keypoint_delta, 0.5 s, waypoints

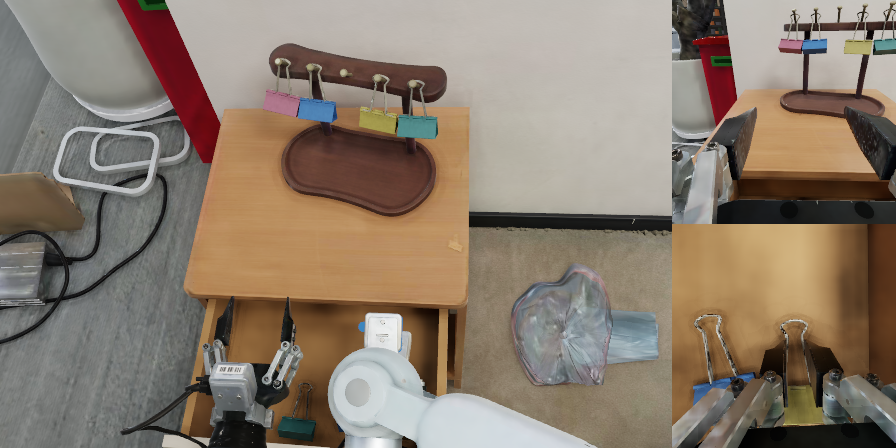R -43 967 270, 3 97 26, 99 0 -11, 15. L -191 731 320, 7 3 100, 100 0 -7, 67. Camera 1285, -12 86 50, 99 13 0

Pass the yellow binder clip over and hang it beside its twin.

R500444497516499506486499509 L500500500504500500495500501
